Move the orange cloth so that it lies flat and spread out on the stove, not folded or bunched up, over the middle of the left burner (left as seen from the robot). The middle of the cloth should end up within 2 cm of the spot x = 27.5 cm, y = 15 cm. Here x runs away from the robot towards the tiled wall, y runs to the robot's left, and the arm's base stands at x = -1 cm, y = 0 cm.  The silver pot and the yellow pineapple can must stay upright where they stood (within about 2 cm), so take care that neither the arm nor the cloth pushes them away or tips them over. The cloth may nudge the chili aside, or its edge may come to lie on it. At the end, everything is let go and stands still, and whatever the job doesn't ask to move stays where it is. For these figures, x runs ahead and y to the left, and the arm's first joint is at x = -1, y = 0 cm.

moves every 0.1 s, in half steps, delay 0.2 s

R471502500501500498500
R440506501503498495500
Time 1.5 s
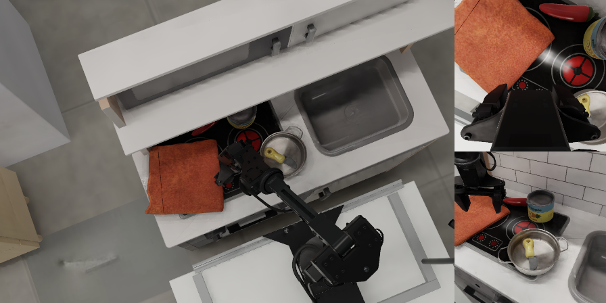C579 R500815305484598506435494424056

R437506498
R437516498501496498500
R440522501503498495500
R442524501
R463516501
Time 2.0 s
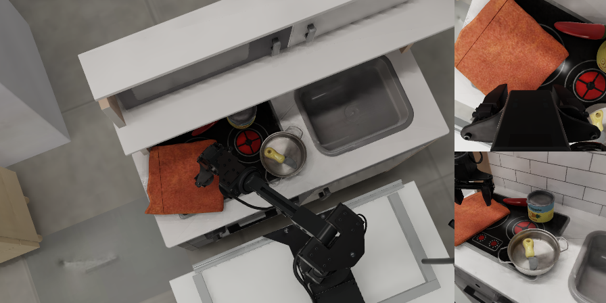C579 R489816305487599508434497425056

R477520500
R482524503502500499500
R482526503
R486522502
R487518504502500499500
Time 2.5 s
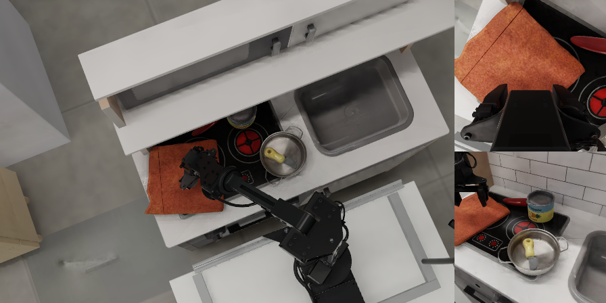C579 R483822304489599508435499424056

R488516503
R488516501501498498500
R488514503
R487514504
R490508503
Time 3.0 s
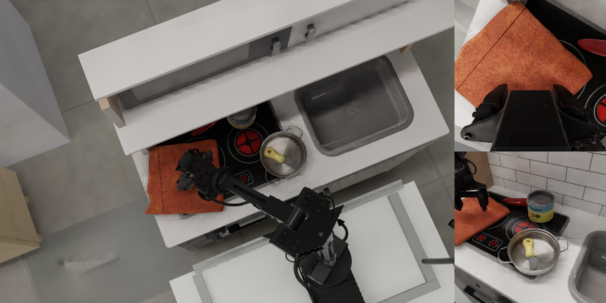C579 R481826304490599509435501424056

R492502502
R493500504
R493500504
R495500504
R495500504
R497500503
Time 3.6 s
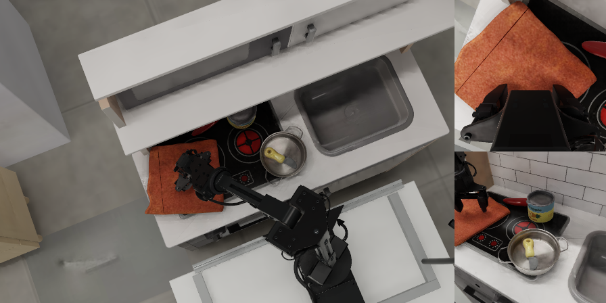C579 R480827304491599509435501424056

hold
hold
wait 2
R500508500
R498512501
R500514500
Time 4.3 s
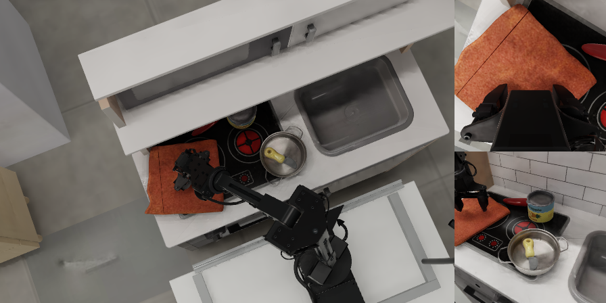C579 R480827305490599509435501424056

R500514500
R502514499
R502514499
R503514497
R505520496
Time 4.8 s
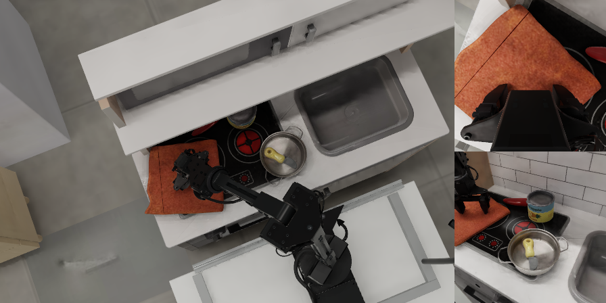C579 R479830305489599510436501424056

R503520497
R500500500500500500500
R500500500
R501504498
R503506497
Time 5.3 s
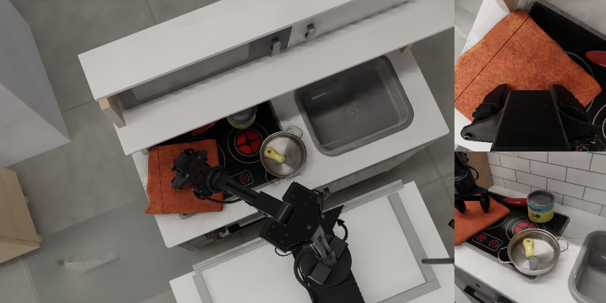C579 R478830306488599511436500424056

R530512497499510498500
R556518498499520498500
R551516495497516497500
R554514505494518493500
R556514513494522493500
R554514513494522493500
R544514516494518493500
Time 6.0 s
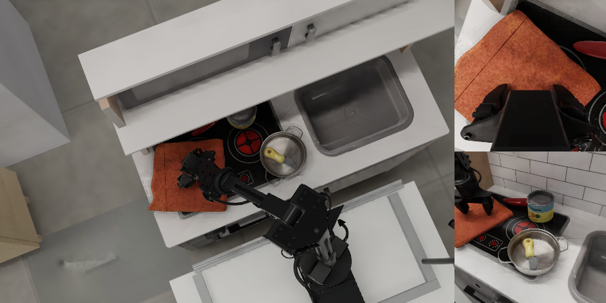C579 R482830307484598515429500429056

R536514515494516493500
R531514514494514493500
R529514512494514495500
R527512513494512495500
R524514512494512495500
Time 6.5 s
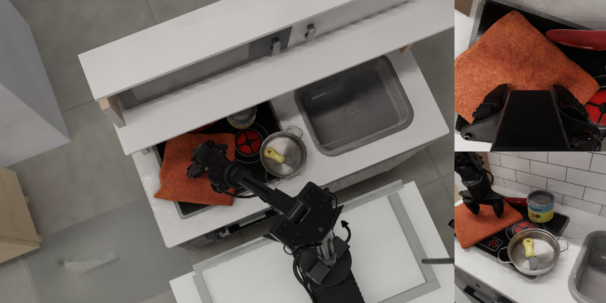C579 R487830311486598516423499436056

R522514512494512495500
R519514509494510495500
R518514503494508493500
R516514497494506493500
R516512497494506495500
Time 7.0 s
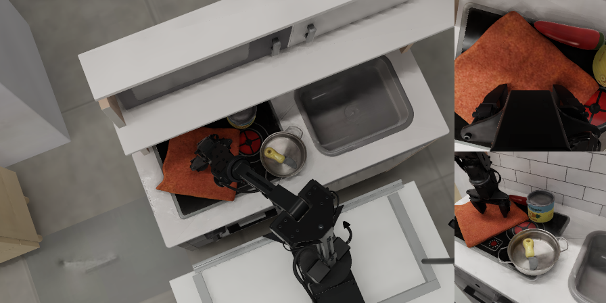C579 R489830315487598517420499440056

R516512497494504495500
R515514495494504495500
R513512496494504495500
R512510497496504495500
R512510497497504497500
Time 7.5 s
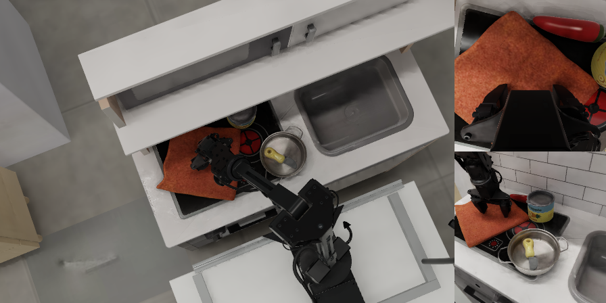C579 R489830315487598517419499441056

R510508497
R509508495
R509508495
R507488496
R508468498
R516444489
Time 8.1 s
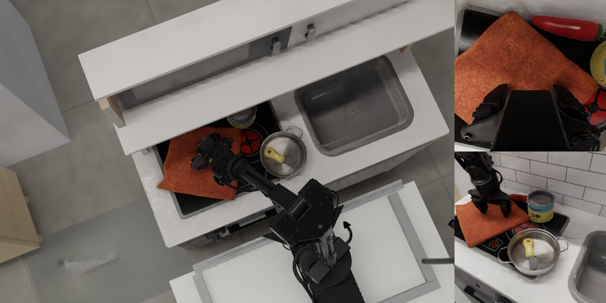C579 R489830315488598516419500442056

R513424486
R521420473504498507500
R531426464506496507500
R520452475506498505500
R502474491504498505500
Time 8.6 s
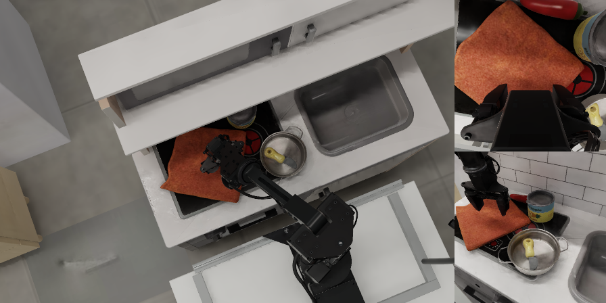C579 R496821310494599511417501444056

R495486497503496503500
R496488499503496503500
R493488498504496505500
R493490498
R496492499
R498494499
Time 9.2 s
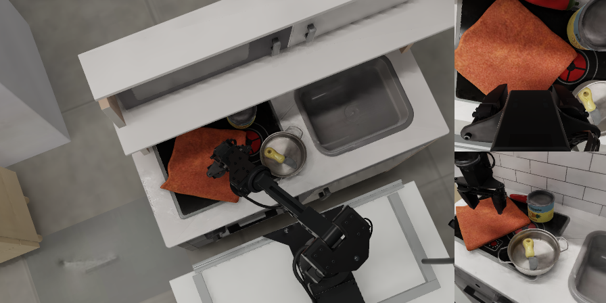C579 R499817308493599512417501444056

R498496499
hold
hold
hold
hold
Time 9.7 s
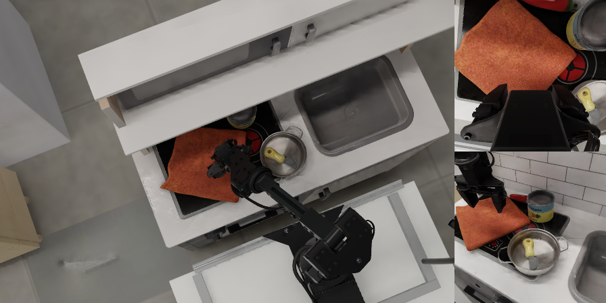C579 R499816308492599513417501444056

hold
hold
hold
hold
hold
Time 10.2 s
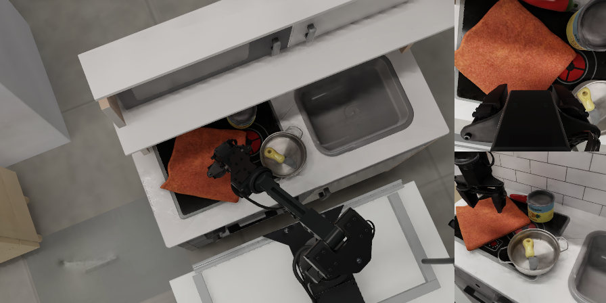C579 R499816308492599513417501444056

hold
hold
hold
hold
hold
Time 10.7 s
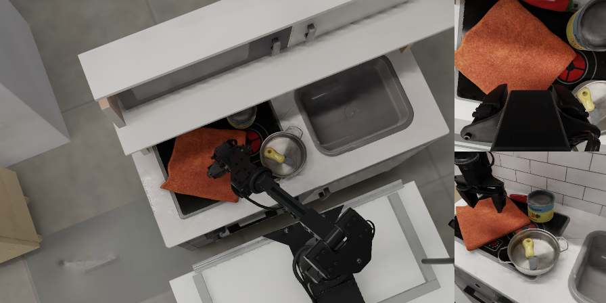C579 R499816308492599513417501444056

done
